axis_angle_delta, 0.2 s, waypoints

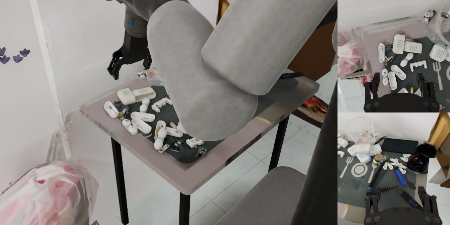R 254 -219 162, 79 14 -59, 16 -99 -2, 72. L 448 165 137, 38 -14 -92, -27 -96 4, 72. Camera -119 650 579, 54 -58 -61, -73 -68 0

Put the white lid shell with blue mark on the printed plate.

left position: -2.0 0.5 -5.3; rotation: 0.46 0.40 -0.79 30.8
